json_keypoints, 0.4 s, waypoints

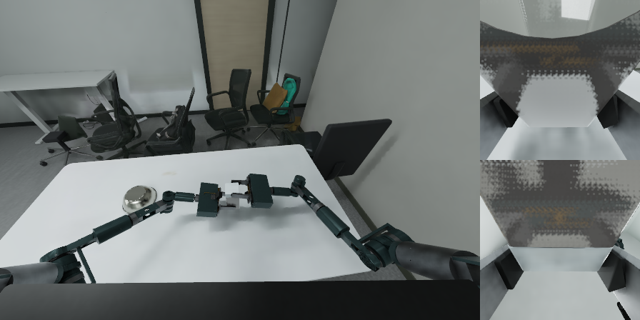R 517 23 195, -6 98 21, -100 -7 0, 59. L 515 36 96, 5 -96 -27, -100 -6 1, 59. Base. Camera 105 1 775, 71 0 -70, -1 -100 0
{"right": {"points": [524.3, -94.5, 169.6, 556.2, 25.1, 195.1, 477.2, 19.9, 195.2]}, "left": {"points": [508.0, 151.5, 127.8, 475.0, 33.7, 96.1, 554.1, 38.5, 95.1]}, "base": [0.0, 0.0, 0.000]}

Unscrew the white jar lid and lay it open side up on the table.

{"right": {"points": [537.4, -92.1, 175.7, 539.5, 26.7, 201.4, 501.8, 21.2, 201.2]}, "left": {"points": [520.5, 152.1, 129.3, 499.6, 36.7, 97.5, 537.9, 36.3, 97.1]}, "base": [-0.1, 0.0, 0.000]}
